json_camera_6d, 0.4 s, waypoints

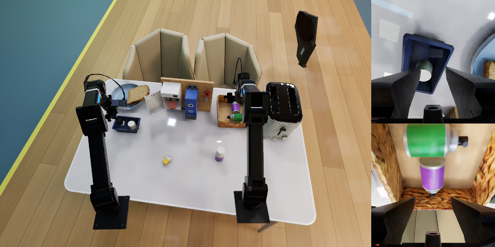R 298 -126 1264, 4 20 98, -100 -2 5, 59. L -389 -45 1221, 19 50 84, -15 -84 53, 38. Camera 1101, -3 -53 -84
{"right": {"position": [0.298, -0.126, 1.264], "rotation": [-0.031, 0.980, -0.197, -0.999, -0.023, 0.046], "gripper": 0.059}, "left": {"position": [-0.389, -0.045, 1.221], "rotation": [-0.970, 0.225, 0.088, -0.146, -0.836, 0.528], "gripper": 0.038}}

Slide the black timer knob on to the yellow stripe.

{"right": {"position": [0.298, -0.146, 1.245], "rotation": [-0.026, 0.995, -0.096, -0.999, -0.022, 0.047], "gripper": 0.060}, "left": {"position": [-0.389, -0.045, 1.221], "rotation": [-0.973, 0.216, 0.084, -0.141, -0.839, 0.525], "gripper": 0.039}}
